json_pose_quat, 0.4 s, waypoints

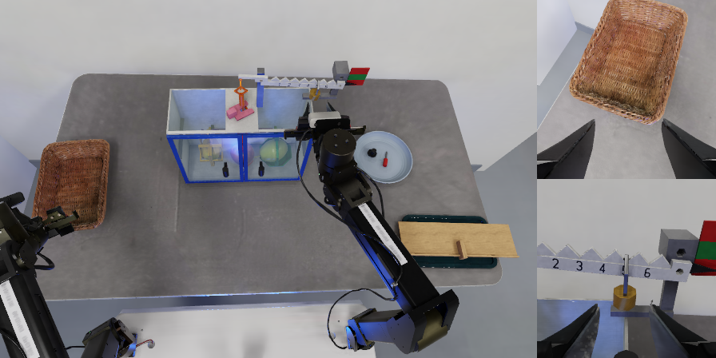R 477 -177 369, 99 3 -15, 4 -100 1, 40. L 254 435 251, 57 26 -78, 42 -91 0, 53. Camera 7 -18 1002, 42 -6 -91, -3 -100 5
{"right": {"position": [0.477, -0.177, 0.369], "rotation": [0.006, -0.760, -0.018, -0.650], "gripper": 0.040}, "left": {"position": [0.254, 0.435, 0.251], "rotation": [0.070, -0.920, -0.205, -0.326], "gripper": 0.053}}

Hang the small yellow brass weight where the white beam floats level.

{"right": {"position": [0.526, -0.176, 0.347], "rotation": [0.002, -0.761, -0.018, -0.648], "gripper": 0.041}, "left": {"position": [0.254, 0.435, 0.250], "rotation": [0.071, -0.920, -0.205, -0.326]}}
